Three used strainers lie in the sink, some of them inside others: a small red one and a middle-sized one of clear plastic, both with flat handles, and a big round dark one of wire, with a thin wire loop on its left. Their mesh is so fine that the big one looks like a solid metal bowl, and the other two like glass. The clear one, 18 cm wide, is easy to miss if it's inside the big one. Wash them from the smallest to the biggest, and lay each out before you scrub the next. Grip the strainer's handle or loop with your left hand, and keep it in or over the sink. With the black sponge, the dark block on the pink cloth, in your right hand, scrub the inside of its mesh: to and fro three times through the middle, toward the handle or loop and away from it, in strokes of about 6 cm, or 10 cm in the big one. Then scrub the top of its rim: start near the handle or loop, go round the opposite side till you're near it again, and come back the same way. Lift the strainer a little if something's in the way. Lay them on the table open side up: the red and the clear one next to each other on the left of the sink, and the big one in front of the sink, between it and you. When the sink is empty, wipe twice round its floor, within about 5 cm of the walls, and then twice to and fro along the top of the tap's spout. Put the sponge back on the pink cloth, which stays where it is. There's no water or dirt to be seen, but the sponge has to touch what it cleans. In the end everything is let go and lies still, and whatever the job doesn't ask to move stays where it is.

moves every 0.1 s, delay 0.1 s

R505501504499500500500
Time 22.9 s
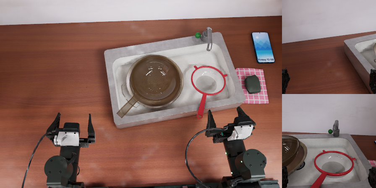C568 R565676309487508599599503513088 L448679309497510599599517501088

R509503507498499500500
R518507515495498499500
R522511520493495499500
R513513516492493499500
R510509517492490499500 L504500500
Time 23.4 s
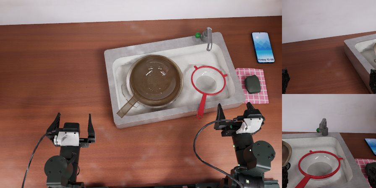C568 R575679315493514599600503507088 L448679309497510599599517501088

R515496521497490498500 L509500501499501500500
R523494526497492498500 L510501501498500500500
R523495527497491497500 L516501502496499500494
R524495529498492496500 L522499503495498499494
R526495529499492495500 L524495503496496499500
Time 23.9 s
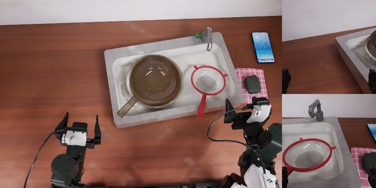C568 R585686324487527595599507512088 L456682309504515599598519493084

R527499528499493495500 L522489504497493498494
R528500528499494495500 L523485505497492497494
R529503529499494495500 L526486506496492496500
R520498521501495495500 L514485505499492495500
R521501521500496496494 L516484506500492494494
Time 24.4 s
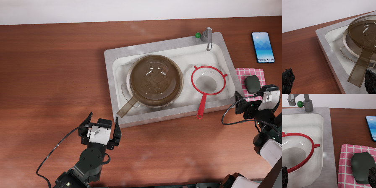C568 R596692334483536592599507516088 L472685309508526596597521486077

R524506523499496496494 L524483507499494494494
R531512527497496497500 L536485507497497494500
R522506519499497497500 L524485506499496494500
R520503518500497496500 L526484506499496492493
R521503519500496496500 L532485507498497493493
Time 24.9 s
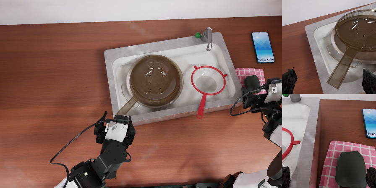C568 R604698341481542589598507518083 L483685310507533594597521486070

R526508522499497497500 L542485508497499493500
R519503517500497497500 L529489506498498494500
R514500513501497498500 L529489505498498493494
R512497512501498498500 L535488506497499493494
R513499512 L544489507496500494500
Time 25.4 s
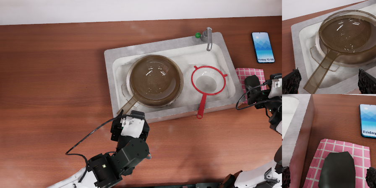C568 R610703346480546587598506520083 L496685312509540591597519483061

R511498510 L532489505498499494500
R509497507 L533490505497499493494
R507495506 L537491505496499494494
R506494506 L547491506495500494500
R506494506 L535491505497500494500
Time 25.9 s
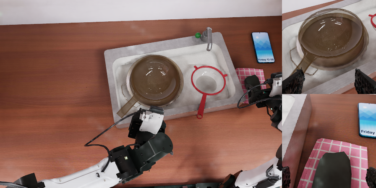C568 R611704347480546586598506520083 L510685313510547588596517480055

R506494506 L536492505497501493494
R506494506 L540493504495501494494
R506494506 L549494504494502494500
R504496505 L538494503496502494500
R502498502 L538494503496502494493
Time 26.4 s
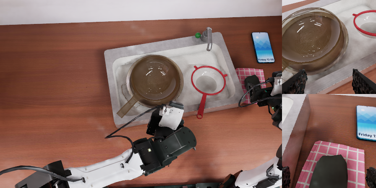C568 R612703348480545587598505520083 L524686315513553584596514476049

L541495504494502495493
L550495504493502495500
L538495503495501494500
L539498502496501494495
L539501502495501495495
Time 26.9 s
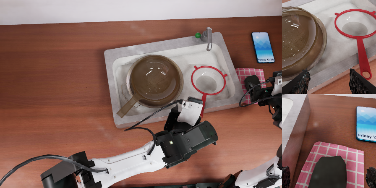C568 R613702348479545587598505521083 L538686316516559579596511473041

L542503503495502495500
L531501501496502496500
L524504501497501496500
L521506501498500496500
L520509501498500497500
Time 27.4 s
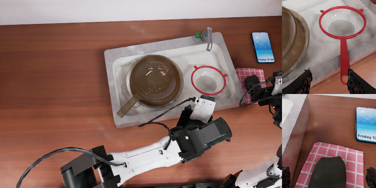C568 R613702348479545587598505521083 L549690317519564575595508470038

L519508501498500497500
L518504501499500496500
L515499501500500496500
L512500501500500496500
L512501501501500496500
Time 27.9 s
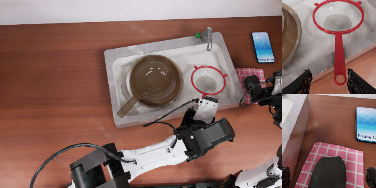C568 R613702348479545587598505521083 L551694317519566573595507469038

L511504502501500496500
L508508501
L506508500
L503509499
L503508499
